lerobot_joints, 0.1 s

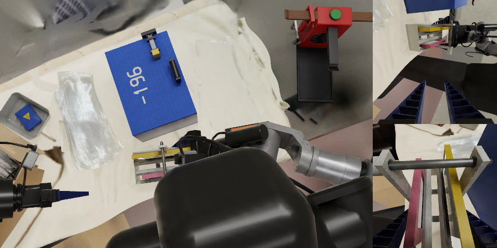R joints -7 -43 47 -121 -49 43 -126, 200 14 40, 14 76 -63, 98 -18 0, 88. L joints 0 65 -10 -84 126 92 114, 189 254 152, -16 -89 -43, -8 -43 90, 36. Camera 125 9 1110, 16 -5 -99, -30 -95 0
{"right_j1.pos": -6.6, "right_j2.pos": -42.8, "right_j3.pos": 47.2, "right_j4.pos": -120.8, "right_j5.pos": -49.1, "right_j6.pos": 42.8, "right_j7.pos": -125.7, "right_grip.pos": 85, "left_j1.pos": 0.0, "left_j2.pos": 64.8, "left_j3.pos": -9.6, "left_j4.pos": -84.3, "left_j5.pos": 126.4, "left_j6.pos": 91.7, "left_j7.pos": 114.0, "left_grip.pos": 35}

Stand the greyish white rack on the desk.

{"right_j1.pos": -6.8, "right_j2.pos": -42.2, "right_j3.pos": 47.7, "right_j4.pos": -119.5, "right_j5.pos": -49.6, "right_j6.pos": 41.4, "right_j7.pos": -126.8, "right_grip.pos": 46, "left_j1.pos": 0.0, "left_j2.pos": 64.8, "left_j3.pos": -9.6, "left_j4.pos": -84.3, "left_j5.pos": 126.4, "left_j6.pos": 91.7, "left_j7.pos": 114.0, "left_grip.pos": 35}
